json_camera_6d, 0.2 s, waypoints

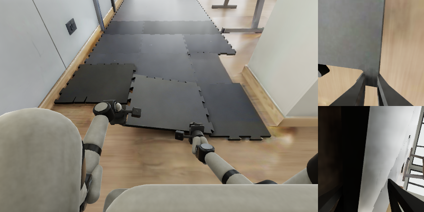R 188 119 866, -1 -30 95, 0 -95 -30, 53. L -183 87 807, 10 56 82, 1 82 -57, 15. Base. Camera 753, 0 -70 -71
{"right": {"position": [0.188, 0.119, 0.866], "rotation": [-1.000, 0.006, -0.009, -0.003, -0.954, -0.298], "gripper": 0.053}, "left": {"position": [-0.183, 0.087, 0.807], "rotation": [0.995, -0.061, -0.074, 0.008, 0.823, -0.567], "gripper": 0.015}, "base": [0.000, 0.000, 0.000]}

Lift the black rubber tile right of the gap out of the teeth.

{"right": {"position": [0.186, 0.095, 0.856], "rotation": [-1.000, 0.007, 0.009, -0.010, -0.926, -0.379], "gripper": 0.052}, "left": {"position": [-0.185, 0.088, 0.811], "rotation": [0.996, -0.059, -0.073, 0.007, 0.824, -0.566], "gripper": 0.000}, "base": [0.000, 0.000, 0.001]}
